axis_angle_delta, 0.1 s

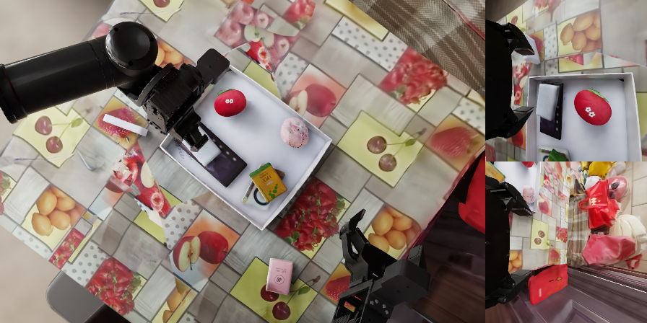R 471 -227 204, 83 11 -55, 14 -99 1, 107. L 341 195 69, -26 -1 -96, 3 -100 1, 104. Camera 372 33 937, 2 1 -100, 65 -76 0

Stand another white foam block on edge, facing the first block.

left position: 1.1 -1.9 -0.3; rotation: 0.03 -0.23 -0.97 3.6; gripper: 9.9
